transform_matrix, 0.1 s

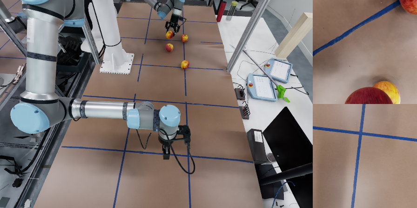R 434 -837 203, -1 -5 -100, 8 -100 5, 88. L 454 300 121, -22 -36 -91, 86 -52 0, 73. Camera 399 -1114 996, -2 57 -82, 100 6 1
right matrix: 0.996 0.084 -0.011 0.434 0.084 -0.995 -0.050 -0.837 -0.016 0.049 -0.999 0.203; gripper: 0.088
left matrix: 0.471 0.855 -0.217 0.454 0.775 -0.518 -0.362 0.300 -0.422 0.002 -0.907 0.121; gripper: 0.073

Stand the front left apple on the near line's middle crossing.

left matrix: 0.470 0.856 -0.216 0.453 0.776 -0.517 -0.360 0.301 -0.420 0.001 -0.907 0.140; gripper: 0.033
